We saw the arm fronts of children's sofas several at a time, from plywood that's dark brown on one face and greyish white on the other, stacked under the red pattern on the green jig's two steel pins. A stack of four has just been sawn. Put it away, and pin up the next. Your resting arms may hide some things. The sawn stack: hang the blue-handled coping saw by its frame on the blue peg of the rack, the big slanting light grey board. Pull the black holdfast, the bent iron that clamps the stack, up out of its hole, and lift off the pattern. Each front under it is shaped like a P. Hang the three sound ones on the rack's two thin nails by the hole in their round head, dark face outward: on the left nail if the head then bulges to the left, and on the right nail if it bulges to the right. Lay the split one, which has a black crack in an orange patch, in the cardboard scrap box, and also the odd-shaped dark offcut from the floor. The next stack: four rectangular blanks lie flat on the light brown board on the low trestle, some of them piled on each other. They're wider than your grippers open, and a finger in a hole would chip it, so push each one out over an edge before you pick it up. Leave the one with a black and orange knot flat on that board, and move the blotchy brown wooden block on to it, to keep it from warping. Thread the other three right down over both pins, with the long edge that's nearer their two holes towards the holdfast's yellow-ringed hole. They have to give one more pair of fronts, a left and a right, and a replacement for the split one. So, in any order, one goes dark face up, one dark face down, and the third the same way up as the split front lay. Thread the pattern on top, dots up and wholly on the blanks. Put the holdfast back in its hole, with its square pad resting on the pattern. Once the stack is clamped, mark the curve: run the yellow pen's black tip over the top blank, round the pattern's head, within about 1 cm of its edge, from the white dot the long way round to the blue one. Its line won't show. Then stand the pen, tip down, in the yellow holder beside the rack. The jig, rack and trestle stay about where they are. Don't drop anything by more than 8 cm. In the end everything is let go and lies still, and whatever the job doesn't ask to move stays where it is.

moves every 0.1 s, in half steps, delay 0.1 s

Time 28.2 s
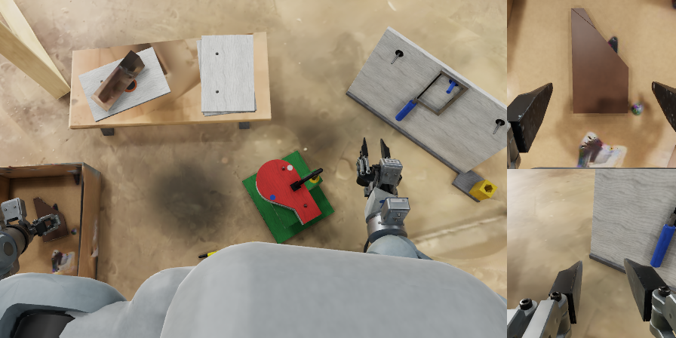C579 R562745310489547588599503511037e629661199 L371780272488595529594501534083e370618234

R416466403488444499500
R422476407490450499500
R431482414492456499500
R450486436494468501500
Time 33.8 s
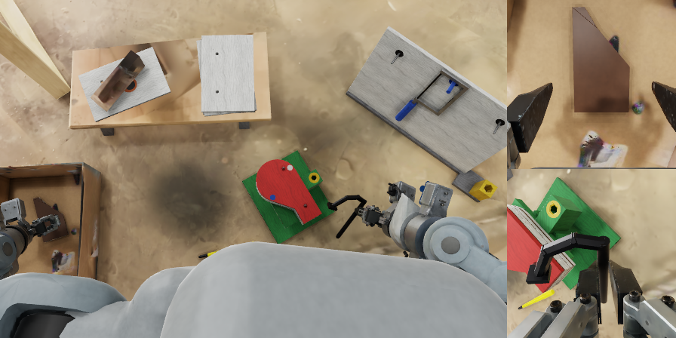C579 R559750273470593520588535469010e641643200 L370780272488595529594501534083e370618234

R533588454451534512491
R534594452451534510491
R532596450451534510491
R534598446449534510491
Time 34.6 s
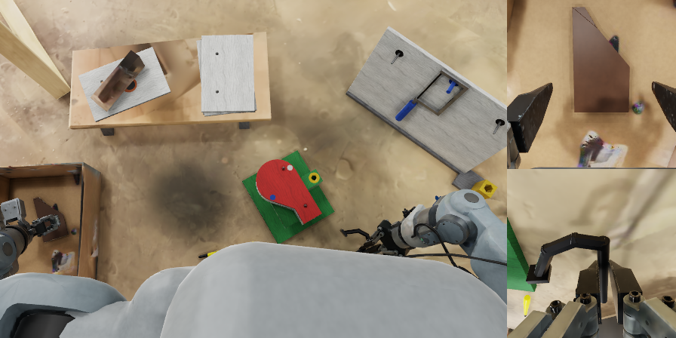C579 R567783254453585477559510420010e630663204 L370780272488595529594501534083e370618234

R507542491492506501491
R503530496
R502522500e500504514
R500520500e502502516
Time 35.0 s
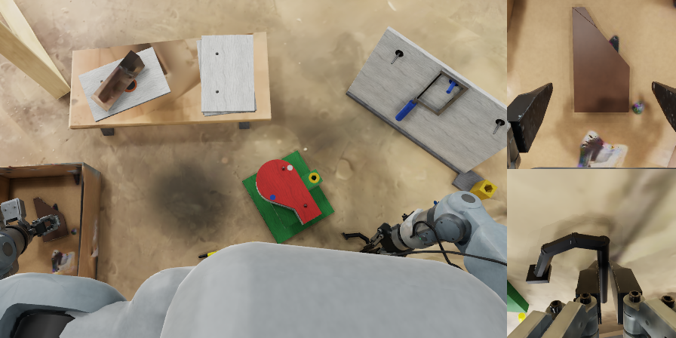C579 R568790253452584475556508418010e627668206 L370780272488595529594501534083e370618234

R502510498
R504504498
R500500500500500500520
R500500500500500500520
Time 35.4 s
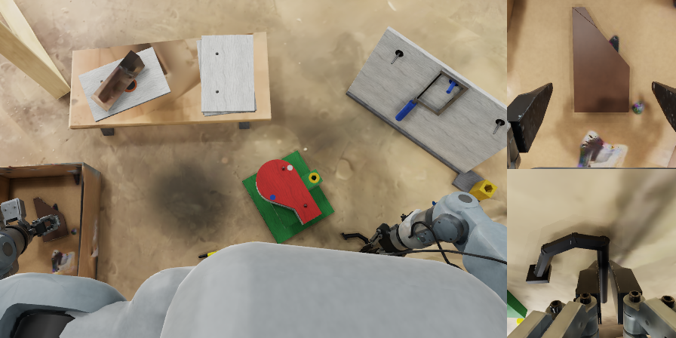C579 R568791253452584475556508418012e627668207 L370780272488595529594501534083e370618234

R500500498500500500516
R500500498500500500505
hold
hold
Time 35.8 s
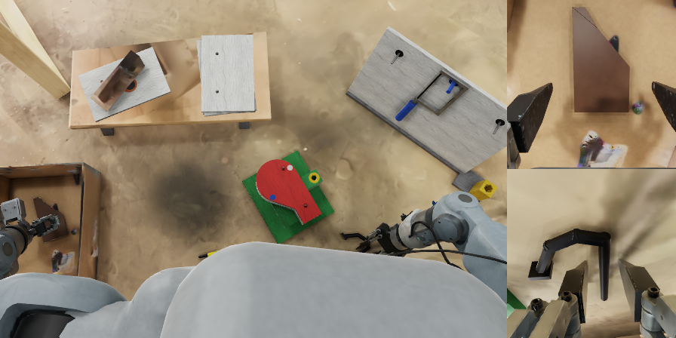C579 R568791253452584475556508418028e628666207 L370780272488595529594501534083e370618234

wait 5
R502474500
R500450500
R491434511512488499507
R480428517522476499507
R463424525534464500516
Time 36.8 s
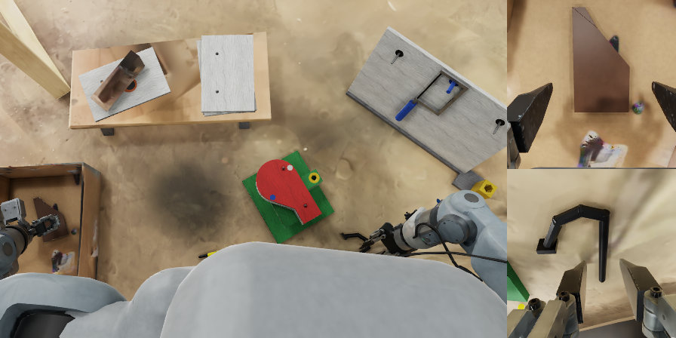C579 R567780254455587478563513423034e632660205 L370780272488595529594501534083e370618234

R453426532542456497513
R440418533548448498523
R436412534552444500517e529450507
R433412530554442500525e528450513
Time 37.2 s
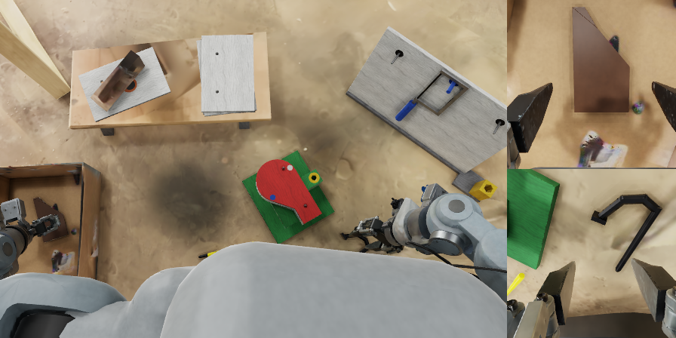C579 R559765261464593495586531459059e637652204 L370780272488595529594501534083e370618234

R435418532554440498517
R431428530552440498519
R435438532554442498511
R437450530552442498512
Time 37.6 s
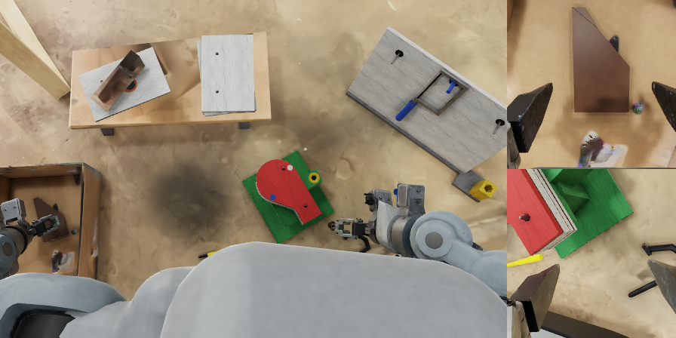C579 R548751270465592519593533514082e641645206 L370780272488595529594501534083e370618234

R441460527552442496508e506490517
R445468529550446496511e505494522
R447472527548446496507
R458480523540456495508
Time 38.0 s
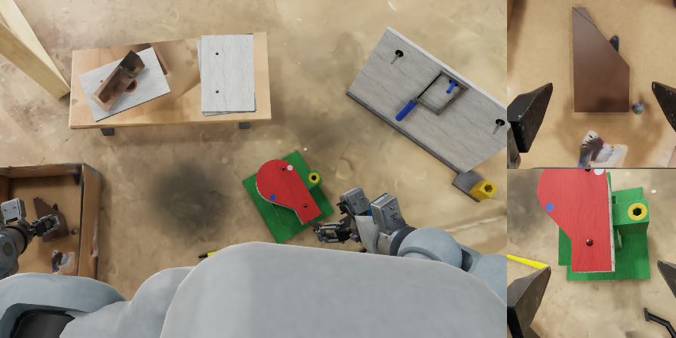C579 R537744277455582537578515561094e642644208 L370780272488595529594501534083e370618234

R466484520534464496505
R474488515524474499505
R483494510514484500500
R495498507508494499500
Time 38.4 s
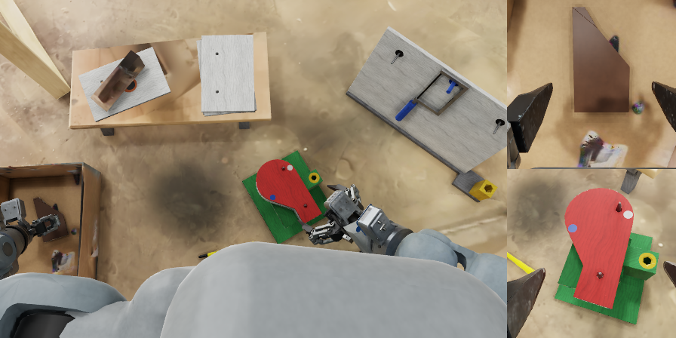C579 R532741280449575542564500577100e642644210 L370780272488595529594501534083e370618234

R498500504
hold
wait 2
R485514512
R475526523
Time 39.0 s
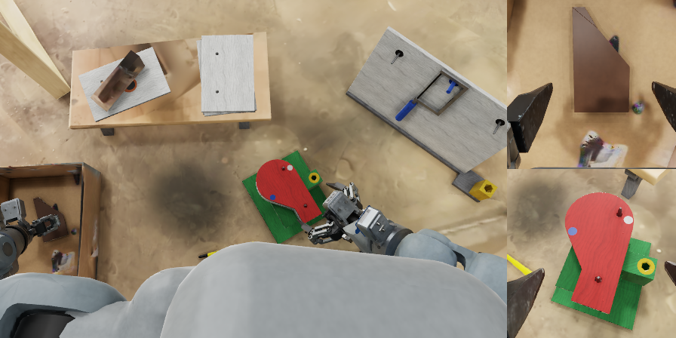C579 R530742281449574543563499577100e640647211 L370780272488595529594501534083e370618234

R467536530
R466542532
R465542530
R471538528
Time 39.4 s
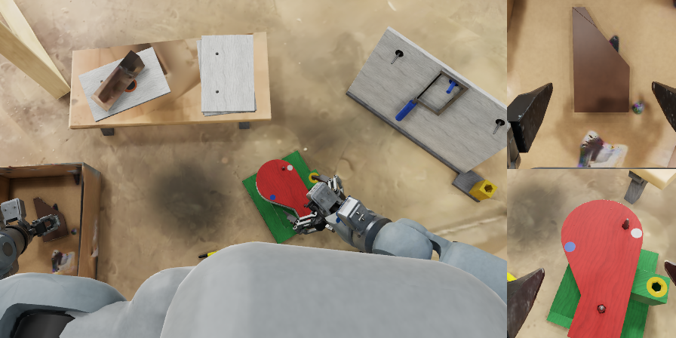C579 R522750288448574543563499577100e634659214 L370780272488595529594501534083e370618234

R482530518
R489524511
R497522506
R497520504
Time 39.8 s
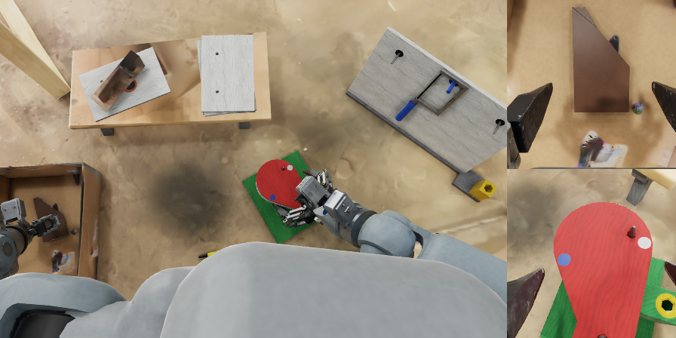C579 R520754290449574543563499577100e631664216 L370780272488595529594501534083e370618234

R498522502
R498522500e498504514
R500514500e500500514
R502504502
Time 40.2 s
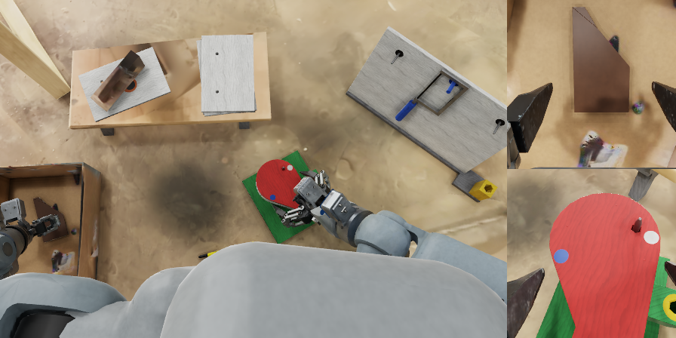C579 R520758290449574543563499577100e630665217 L370780272488595529594501534083e370618234

R502500504500500500460
R500500502500500500460
R500500502498500500460
R500500500498500500460
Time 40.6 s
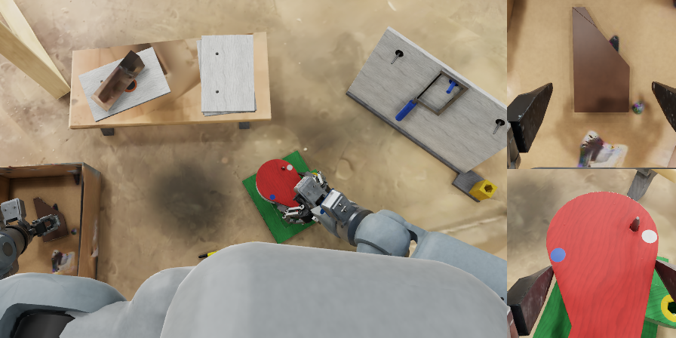C579 R520758291449574543563499577086e630665218 L370780272488595529594501534083e370618234

R500500500500500500460
R500500500500500500460
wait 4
R500482500
R500464500
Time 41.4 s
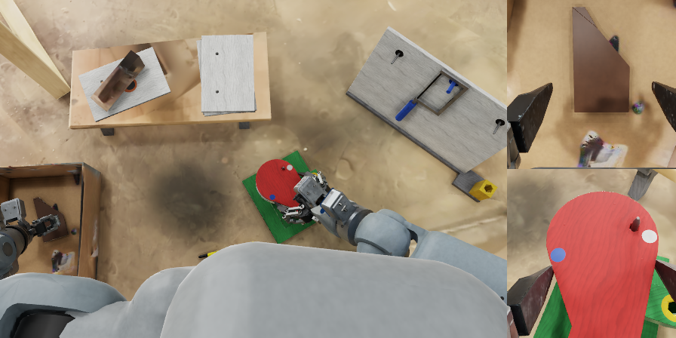C579 R520757290449575542563500577086e631664218 L370780272488595529594501534083e370618234

R500454500
R500456502
R500474502
R501490506
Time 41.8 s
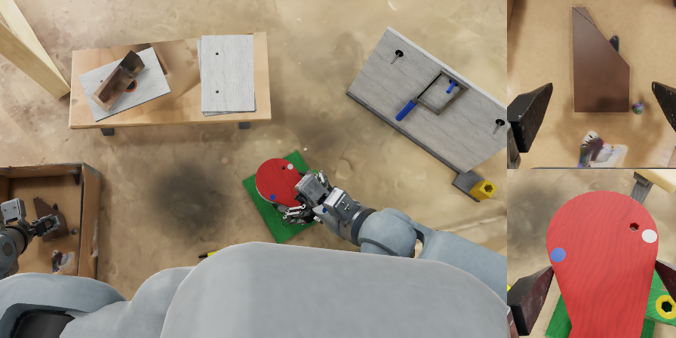C579 R519750290448575542563500578086e632662218 L370780272488595529594501534083e370618234

R502498504
R504498503
R502498504
R502498504
R502498504
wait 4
R527496509500506500490
R553490518500510500490
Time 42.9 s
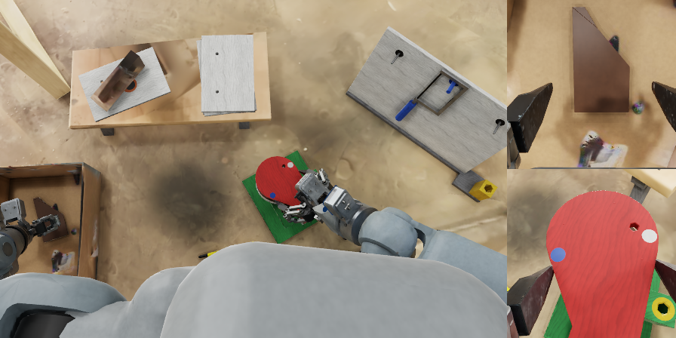C579 R521749291449575543564500576086e634659217 L370780272488595529594501534083e370618234

R586490528500514498490
R607490531500518500490
R623504534500516500490
R627518533500514498490
